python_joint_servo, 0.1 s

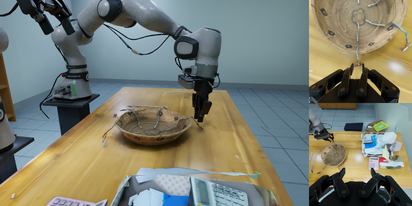R joints -2 -64 -9 -164 -7 126 -6, 342 -362 387, 44 -2 -90, 0 -100 2, 89. L joints -15 58 -11 -67 8 120 132, 687 10 52, -8 -3 -100, -37 93 0, 34. Camera 646 -858 391, -16 94 -31, 99 17 0
right.servo_j([-0.029, -1.112, -0.156, -2.859, -0.116, 2.202, -0.110])
right.gripper.move(0.089)
left.servo_j([-0.254, 1.006, -0.200, -1.162, 0.134, 2.096, 2.312])
left.gripper.move(0.034)

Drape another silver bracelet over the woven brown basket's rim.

left.servo_j([-0.251, 0.998, -0.202, -1.170, 0.131, 2.099, 2.310])
left.gripper.move(0.033)
